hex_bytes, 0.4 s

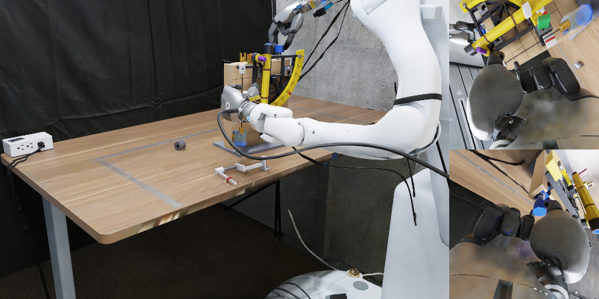R 192 166 1578, 1 100 0, 65 0 -76, 28, tips -80 -145 223, -78 -182 224, -38 -138 130, -17 -140 127, 0 -149 119. L 68 262 1359, 44 3 90, -88 23 42, 30, tips -56 150 219, -57 192 220, -22 149 125, -2 151 121, 15 158 110. Camera 496, 0 32 95, 100 0 0

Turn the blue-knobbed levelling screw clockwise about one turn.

8068027FE7FA7F08E98267C78648127E17AD80C800800800800800800800800800800800800800800800B01800800800800800800800800800800800800800800800
